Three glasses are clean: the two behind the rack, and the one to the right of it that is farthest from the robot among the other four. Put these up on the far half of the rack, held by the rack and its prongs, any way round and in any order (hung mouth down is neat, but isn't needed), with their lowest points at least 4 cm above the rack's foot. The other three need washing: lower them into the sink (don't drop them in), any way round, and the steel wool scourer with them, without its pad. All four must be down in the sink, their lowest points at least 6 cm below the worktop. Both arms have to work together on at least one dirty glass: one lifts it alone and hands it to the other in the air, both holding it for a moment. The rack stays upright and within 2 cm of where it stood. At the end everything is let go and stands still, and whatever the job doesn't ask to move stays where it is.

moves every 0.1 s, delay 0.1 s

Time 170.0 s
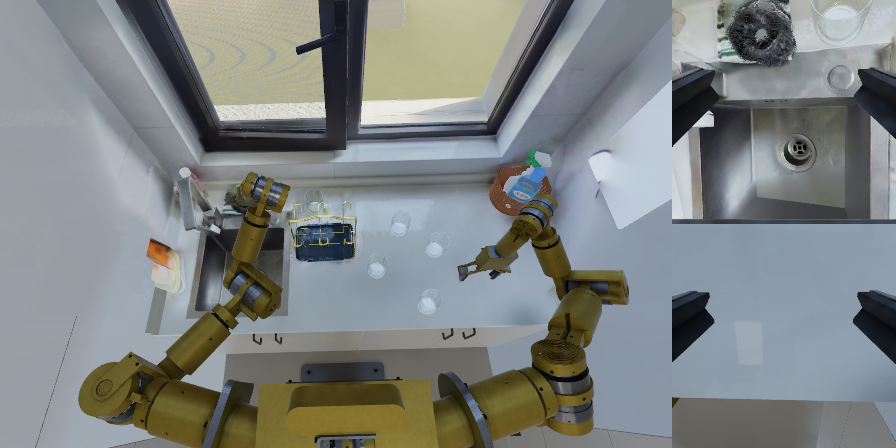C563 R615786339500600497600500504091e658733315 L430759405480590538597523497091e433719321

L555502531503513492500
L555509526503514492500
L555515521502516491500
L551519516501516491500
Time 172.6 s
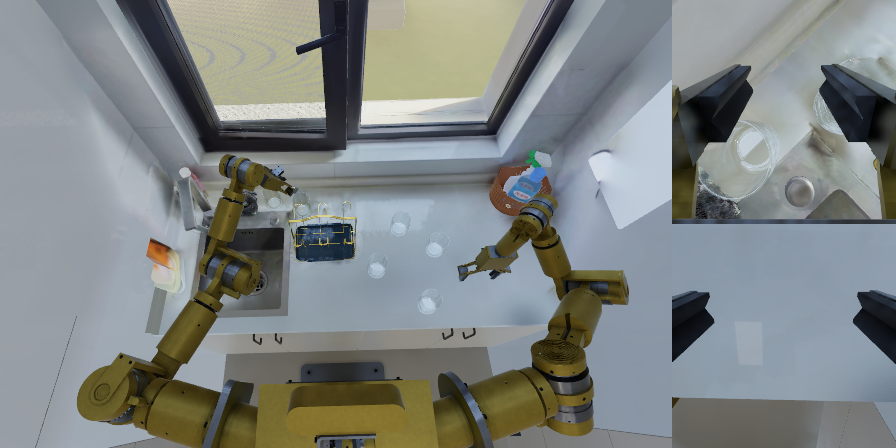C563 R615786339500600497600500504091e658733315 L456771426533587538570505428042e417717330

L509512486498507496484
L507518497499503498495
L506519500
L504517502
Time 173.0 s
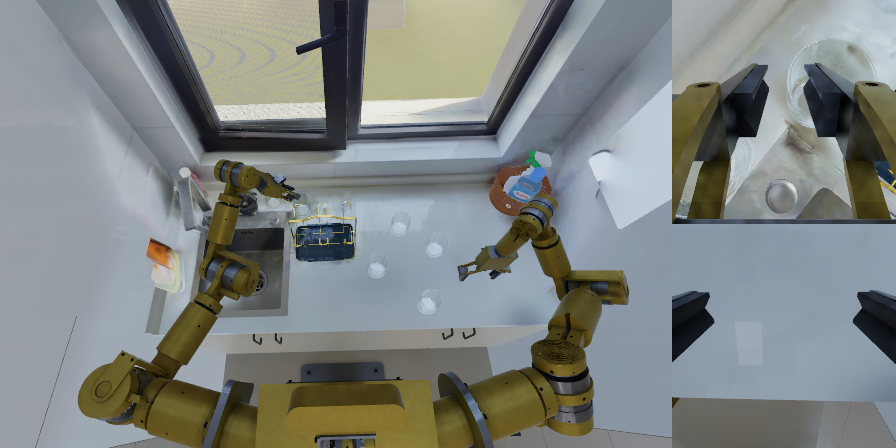C563 R615786339500600497600500504091e658733315 L460777423539586533565500424026e415721329

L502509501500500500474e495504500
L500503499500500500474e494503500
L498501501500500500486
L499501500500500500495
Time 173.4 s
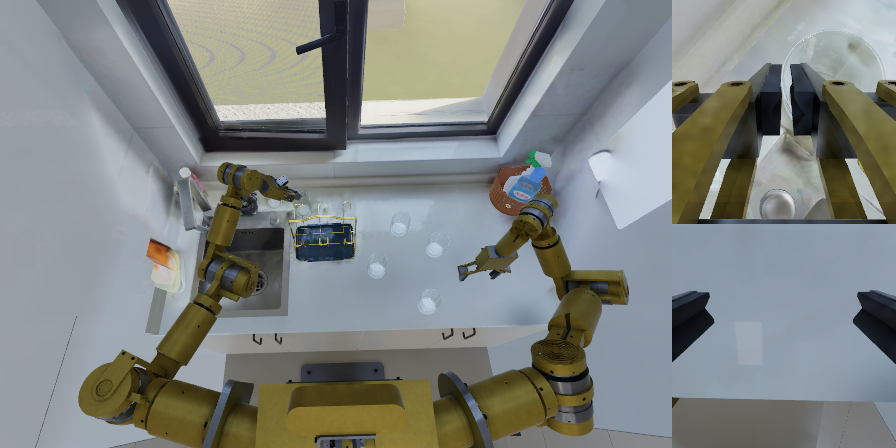C563 R615786339500600497600500504091e658733315 L461780423540586533564499423006e414722329

L500500500500500500495
L500500500500500500495
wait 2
R491496505500501503500 L500490500
R482491511500503505500 L500479500
R469485519501505509500 L505465502503499497495
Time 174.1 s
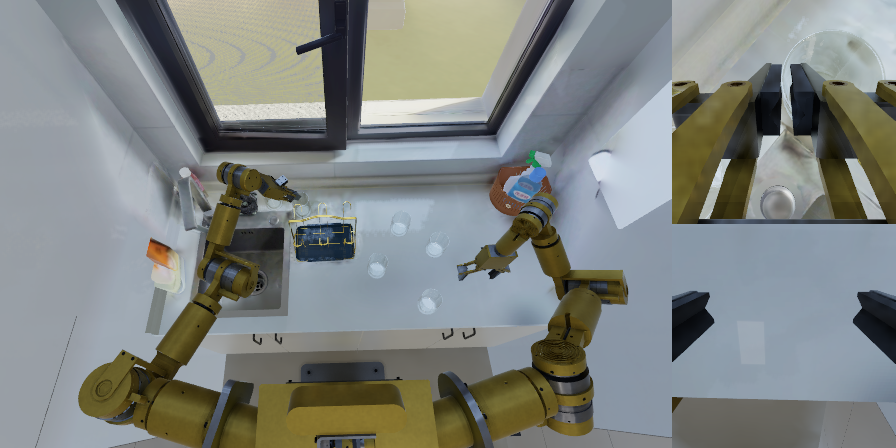C563 R611784341497600497600503502091e657732316 L460777422539586532564499423006e414722329

R458480524502506512500e493485513 L509455503505498495495
R452477528501507513500e492482514 L517457504510497489495
R453474531501507513500 L524460505515496484495
R449474531502507514500 L526465503516495482494
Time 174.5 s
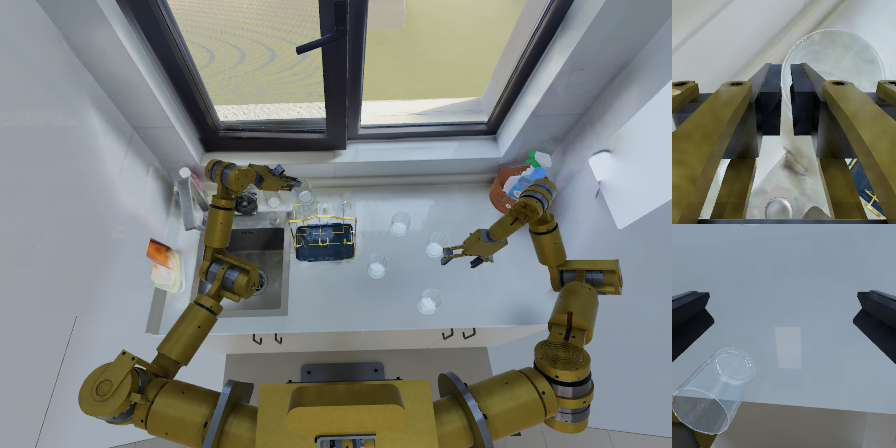C563 R595777350480598499598520493091e652729321 L465759425547576544568501426006e416725327

R448475529502507514500 L527469500515496482494
R448474529502507515500e480497511 L527471497515496481494e504545469
R448474529501507515500e480498510 L526473494514497481494e501545466
R450475529501507514500 L522482486512499481494
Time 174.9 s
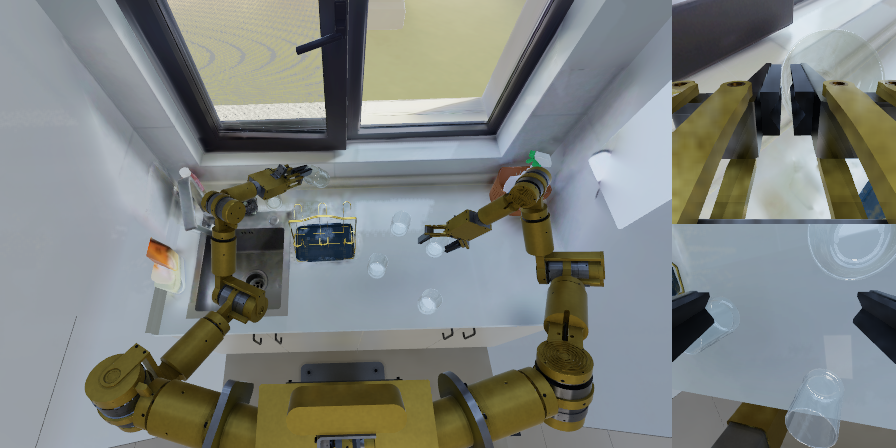C563 R570765365458590506589542482091e642728327 L477741427562543565573498432006e419746313

R448475529501507514500 L520487480510500478494
R448475529501507514500 L515499471506503478494e491542456
R448475528501507514500 L510512463503506479494e480541457
R449475527501507514500 L498515468503506482494
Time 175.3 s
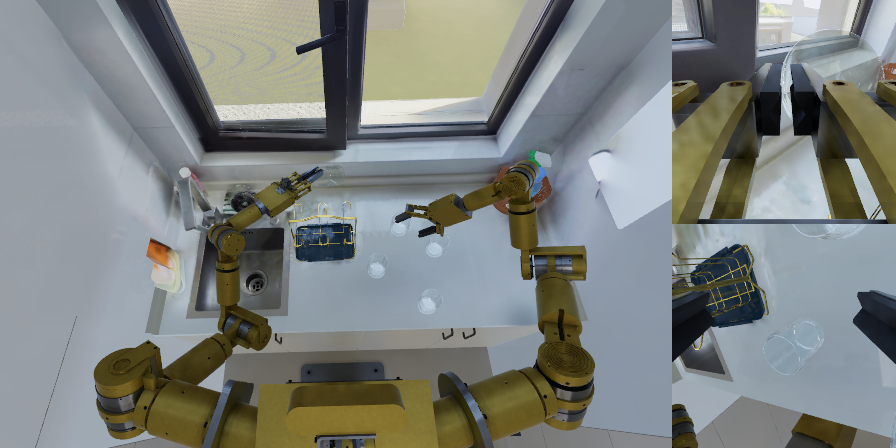C563 R549755378441580513575560473091e631729330 L486736415575511565566485427006e418761297

R449475527501507515500 L489515475502504482494
R448475528501507515500 L477503489505501480494
R448476527501507514500 L467497500508498480494e469518481
R448475527501507514500 L461494512509495482494e473511492
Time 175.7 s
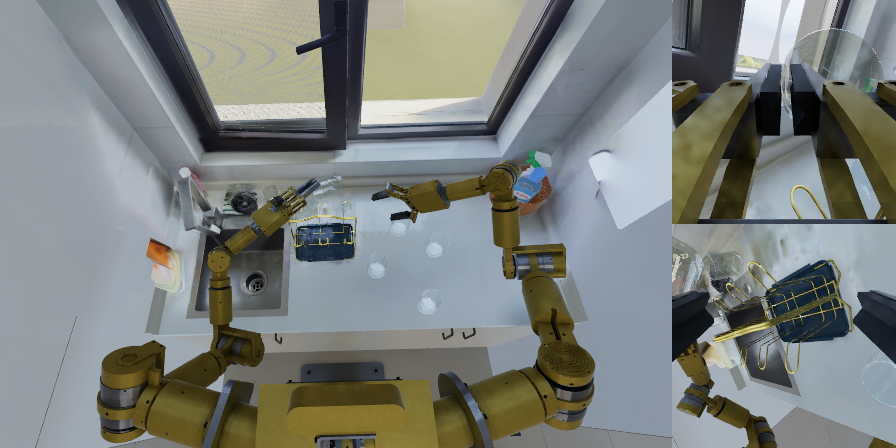C563 R527743391427565523557575466091e619732331 L478734409575480563558475423006e412770286

R448475527501507514500 L460492518508494484494
R448475526501507514500 L467492519506494488494
R448475526501507515500 L476491515505495491494
R452478523501506514500 L488494508502498495494
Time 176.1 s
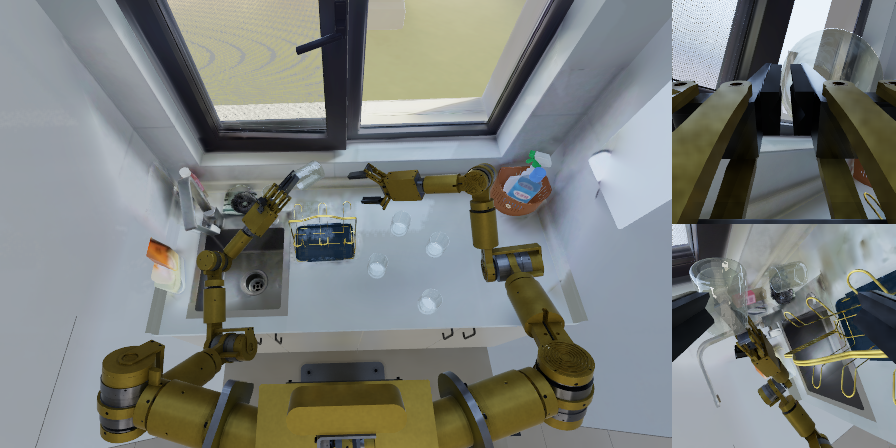C563 R505732404419547534535586463091e606734330 L464731416564460566561474425006e407772285

R455480521501506512500 L498498503
R465485516500504509500 Le490502500
R475489509500502506500 Le489503499
R488494505500501503500
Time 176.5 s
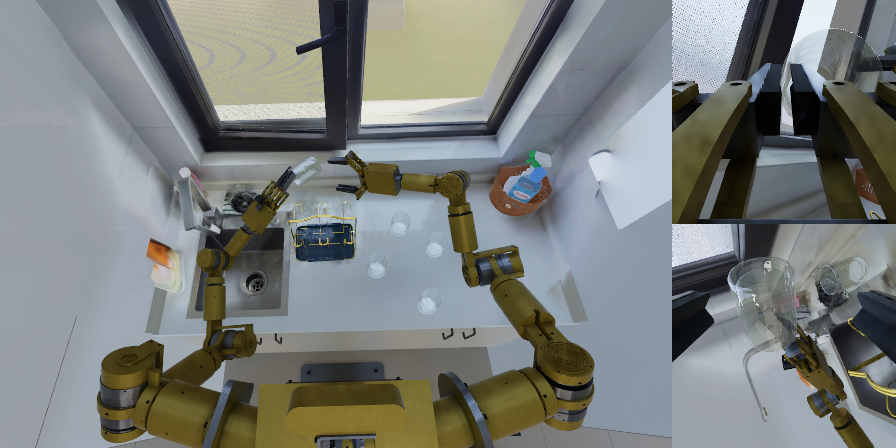C563 R492727411416537539521590461091e596735328 L464730416564459565559472424006e407771287

R496499499
hold
hold
hold
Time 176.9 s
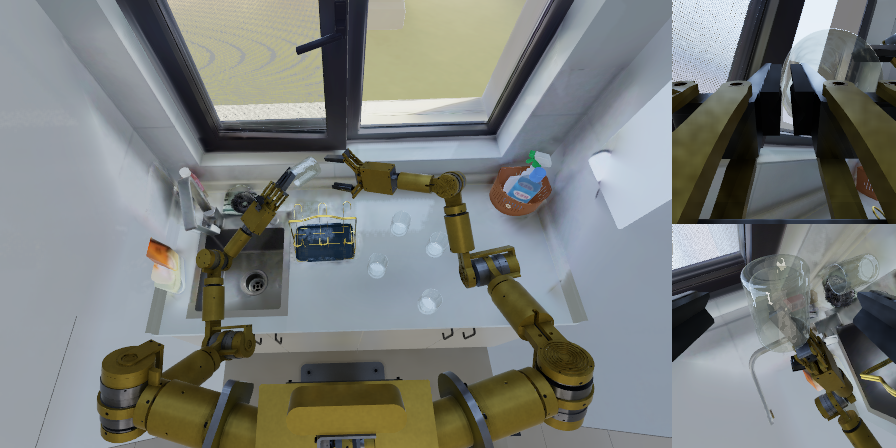C563 R490726412415535540519590461091e594735327 L463731417564459566560472425006e405772287

hold
hold
hold
R492500505501499498500
R485501510503497496500
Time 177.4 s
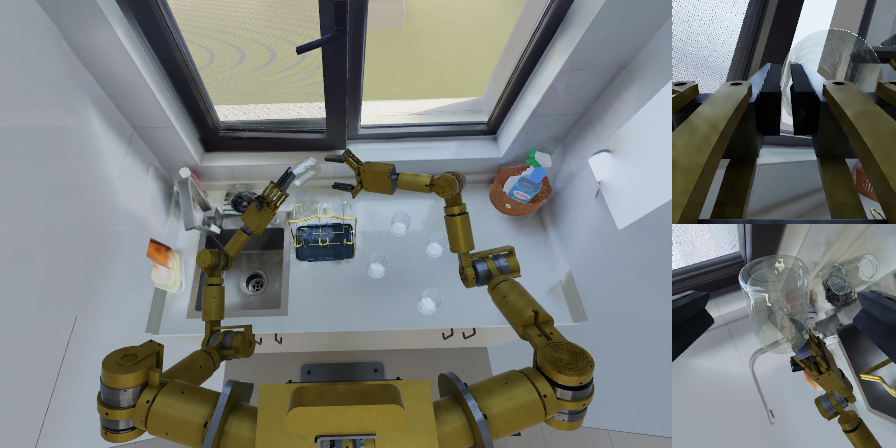C563 R489727413416536540520590462091e593733328 L464730416564459565559472425006e405772287

R478501511503496497500
R475503512503496497500
R475504509501497498500
R477506508
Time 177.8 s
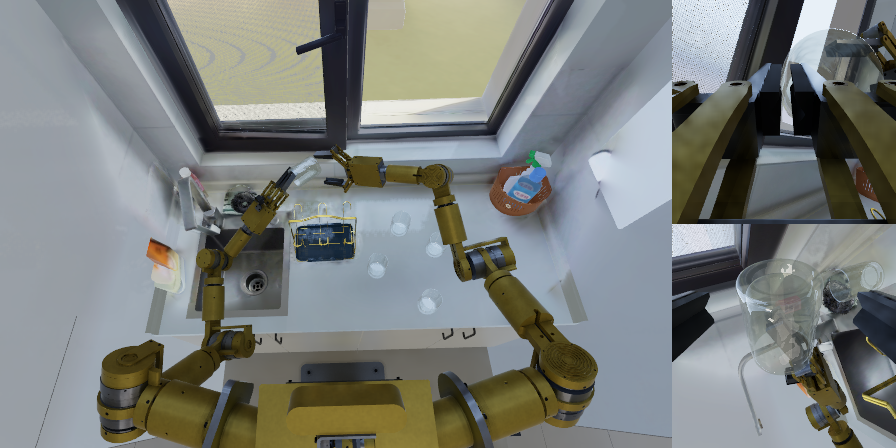C563 R480729418415538537526591467091e587726330 L464730416564459565559472425006e405772287

R481506506
R484505504
R491502502500500500460
R497499499500500500460
